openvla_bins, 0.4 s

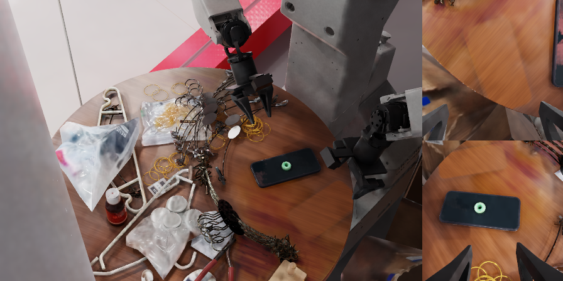R 119 -60 1702, 33 93 18, -90 37 -25, 44. L 310 89 1588, -29 65 70, -31 -76 57, 89. Camera 1459, 0 -59 -81

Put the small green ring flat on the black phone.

126 128 127 128 128 131 128 128 128 128 128 128 128 255
